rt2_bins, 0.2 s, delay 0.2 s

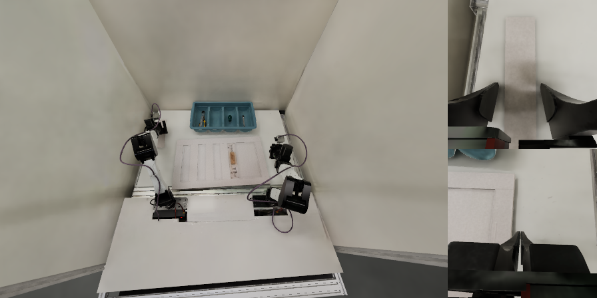R 322 -358 94, 87 5 -48, 5 -100 -1, 2. L 578 473 19, 80 9 -59, 12 -99 0, 76. Camera -181 -1 968, 51 -3 -86, -3 -100 1

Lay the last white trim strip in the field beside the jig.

0 128 128 128 128 128 128 248 127 128 126 128 129 129 82
